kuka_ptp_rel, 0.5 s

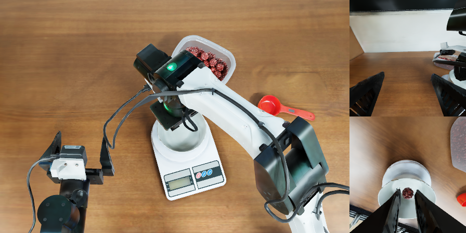R joints 43 123 106 -71 0 7, 316 42 95, 2 2 -100, 58 -81 0, 23. L joints -2 0 0 -5 -1 2, 244 240 171, 99 -1 -10, -2 -100 -2, 95. Camera 29 35 897, 34 1 -94, 0 -100 -1

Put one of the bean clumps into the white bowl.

R: PTP_REL {A1 0.04, A2 -0.15, A3 -0.06, A4 -0.02, A5 0.05, A6 -0.02}
R: GRIP(22.7)
